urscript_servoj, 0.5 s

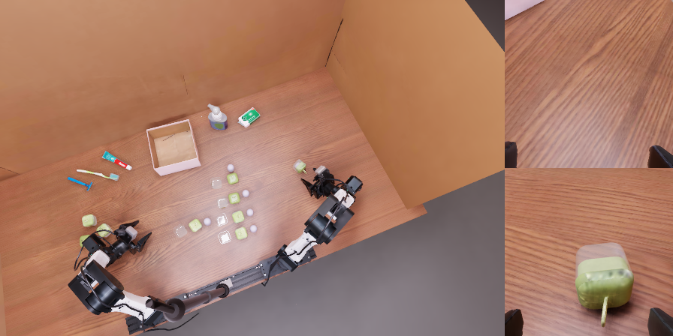R joints -64 113 54 -22 -65 -78, 277 -478 71, 85 33 -42, 34 -94 -3, 65. L joints 26 113 47 -20 65 85, 326 235 51, 42 -81 -41, -89 -46 0, 69. Camera 3 -113 1429, 28 -11 -95, -37 -93 0
servoj([-1.1131, 1.9710, 0.9476, -0.3857, -1.1338, -1.3536]) # right
rq_move(72) # right
servoj([0.4503, 1.9644, 0.8160, -0.3465, 1.1359, 1.4765]) # left
rq_move(62) # left

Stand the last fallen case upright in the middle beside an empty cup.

servoj([-1.1243, 2.0443, 0.9837, -0.3399, -1.1709, -1.3569]) # right
rq_move(70) # right
rq_move(59) # left
